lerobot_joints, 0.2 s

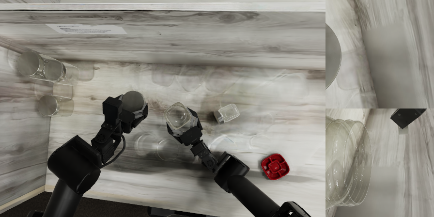R joints 2 -11 59 -59 -6 -38 -16, 299 86 56, 77 63 -9, 64 -77 1, 87. L joints 32 34 2 -139 40 54 15, 338 234 149, 68 -19 -70, -27 -96 0, 85. Camera 312 30 842, 1 14 -99, 7 -99 -14
{"right_j1.pos": 1.9, "right_j2.pos": -11.4, "right_j3.pos": 59.2, "right_j4.pos": -59.1, "right_j5.pos": -5.7, "right_j6.pos": -37.8, "right_j7.pos": -16.2, "right_grip.pos": 81, "left_j1.pos": 31.8, "left_j2.pos": 34.4, "left_j3.pos": 1.6, "left_j4.pos": -139.0, "left_j5.pos": 39.5, "left_j6.pos": 53.7, "left_j7.pos": 15.1, "left_grip.pos": 79}

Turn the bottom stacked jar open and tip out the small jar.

{"right_j1.pos": 1.3, "right_j2.pos": -10.3, "right_j3.pos": 59.4, "right_j4.pos": -56.3, "right_j5.pos": -5.7, "right_j6.pos": -39.3, "right_j7.pos": -15.8, "right_grip.pos": 43, "left_j1.pos": 31.8, "left_j2.pos": 34.4, "left_j3.pos": 1.6, "left_j4.pos": -139.0, "left_j5.pos": 39.5, "left_j6.pos": 53.7, "left_j7.pos": 15.1, "left_grip.pos": 41}
